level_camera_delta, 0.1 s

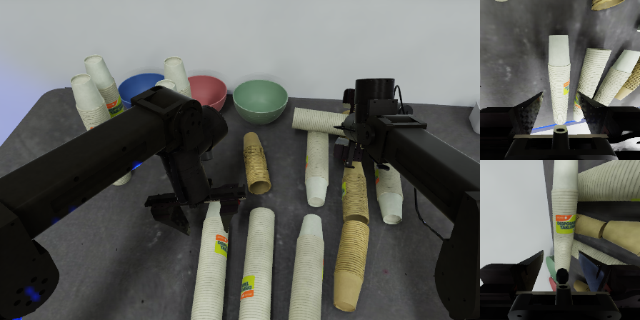R 233 489 571, 4 59 81, -13 80 -58, 67. L -60 523 321, 19 96 -18, 98 -20 -4, 67. Camera 607, 0 73 68, 100 0 0

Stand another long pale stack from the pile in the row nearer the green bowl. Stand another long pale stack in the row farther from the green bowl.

R500504500499500500499 L500502500500500501499
